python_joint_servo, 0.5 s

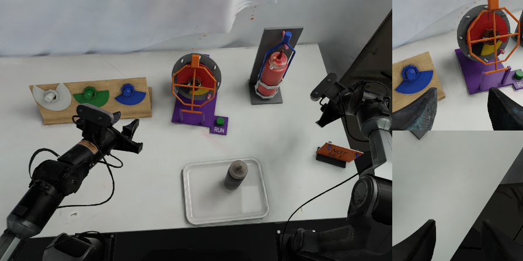R joints -16 96 -67 2 36 -64, 399 -422 165, 50 -13 -86, 58 -68 44, 40. L joints -22 59 -43 -12 20 12, 298 166 278, 78 -36 -51, -42 -91 0, 46. Camera -5 -8 871, 42 0 -91, -2 -100 -1
right.servo_j([-0.272, 1.667, -1.175, 0.035, 0.634, -1.119])
right.gripper.move(0.040)
left.servo_j([-0.382, 1.028, -0.748, -0.207, 0.351, 0.204])
left.gripper.move(0.046)

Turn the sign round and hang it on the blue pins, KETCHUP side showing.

right.servo_j([-0.416, 1.705, -1.230, 0.003, 0.975, -1.511])
